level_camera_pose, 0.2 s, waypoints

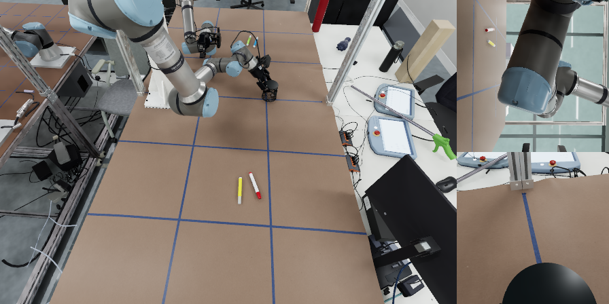R 259 923 1121, 67 72 -16, -25 1 -97, 83. L -145 762 1204, -7 -3 -100, 0 -100 3, 32. Camera 1010, 1 82 57, 100 -1 0
R565731530567572484475501403083 L464691551493497400500400503032

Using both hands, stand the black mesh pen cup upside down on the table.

R564732530567572484476501403047 L464691551493496400500400504032
